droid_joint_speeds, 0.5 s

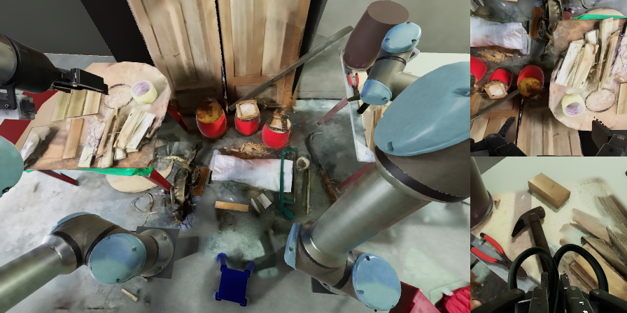R joints 69 -66 101 -152 -108 -148, 665 -519 680, 27 -43 -86, -84 -54 1, 17. L joints 73 -126 113 -104 -81 -15, 375 387 953, 47 3 -88, -2 100 2, 88. Camera 79 0 1292, 38 6 -92, 7 -100 -4

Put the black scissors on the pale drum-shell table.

[-0.57, 0.71, -0.94, 0.02, 0.58, -0.91, 1.00, 0.00, 0.00, 0.00, 0.00, 0.00, 0.00, 0.00]
